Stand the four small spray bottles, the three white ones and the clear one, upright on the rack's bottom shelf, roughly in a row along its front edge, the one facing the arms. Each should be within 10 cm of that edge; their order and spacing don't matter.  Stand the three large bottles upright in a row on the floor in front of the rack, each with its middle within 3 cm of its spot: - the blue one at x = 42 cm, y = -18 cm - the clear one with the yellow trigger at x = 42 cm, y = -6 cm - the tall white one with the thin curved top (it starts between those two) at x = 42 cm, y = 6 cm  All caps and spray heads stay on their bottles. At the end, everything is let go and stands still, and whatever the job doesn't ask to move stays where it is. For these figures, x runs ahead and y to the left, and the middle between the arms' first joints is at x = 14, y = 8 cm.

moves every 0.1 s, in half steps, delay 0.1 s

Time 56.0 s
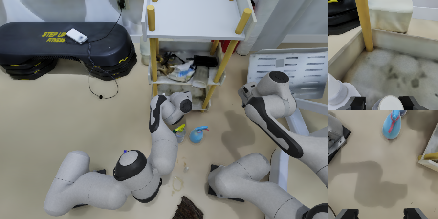C563 R610706353500600500462500592046e622637235 L515746401481573565596500528035e478672268

hold
hold
hold
L504486482
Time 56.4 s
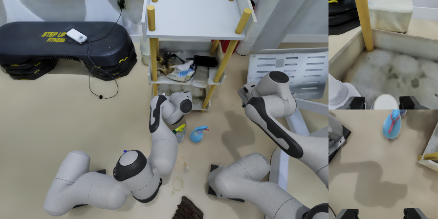C563 R610706353500600500462500592046e622637235 L515746401481573565596500528035e478672267

L508474467
L516450438
L518438424
L524430410502502502500e475470414
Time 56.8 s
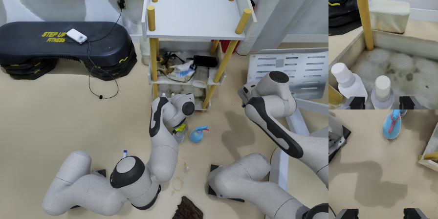C563 R610706353500600500462500592046e622637235 L518739392482574565596499528035e477668260

L527432407502506502500e471472413
L530438399500510500511
L530440397498514500511
L523450390500516502508
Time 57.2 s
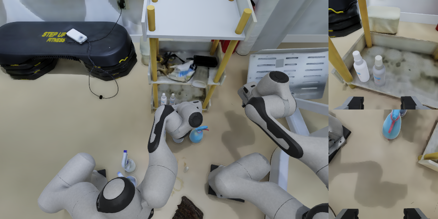C563 R610706353500600500462500592046e622637235 L526723369487574567598499520045e468661240

L518460383502514502500
L505484374502514500500
L495494372500512500500
L484506375500512500500
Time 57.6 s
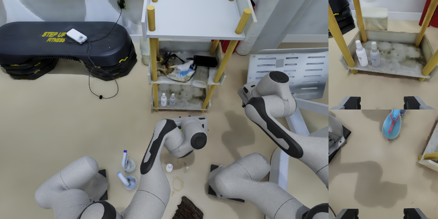C563 R610706353500600500462500592046e622637235 L529719346493573568600500510045e458657225

L484510377500510500500
L476518378500510500500
L471522381502510500500e415516426
L459530386502512498500e408518431
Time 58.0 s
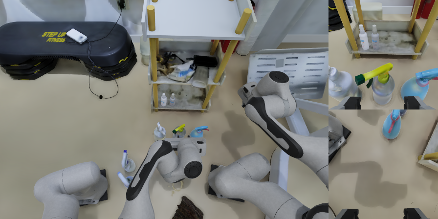C563 R610706353500600500462500592046e622637235 L526722320499574568600501501045e441656210

L450536388502512498500
L441542397500512498500
L438544403500512500500
L450556423502510500500
